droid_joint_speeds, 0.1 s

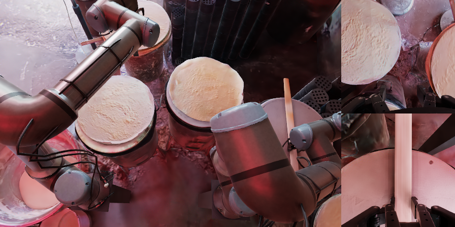R joints 19 -101 137 -125 -92 -66, 223 -578 843, -4 1 -100, 9 100 0, 32. L joints 62 -76 83 -97 -90 54, 587 147 1022, 0 0 -100, 99 14 0, 62. Camera -31 -34 1775, 39 1 -92, 6 -100 1

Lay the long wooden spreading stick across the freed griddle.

[0.00, -0.01, 0.00, 0.01, 0.00, -0.02, 0.93, 0.00, 0.00, 0.00, 0.00, 0.00, 0.00, 0.29]
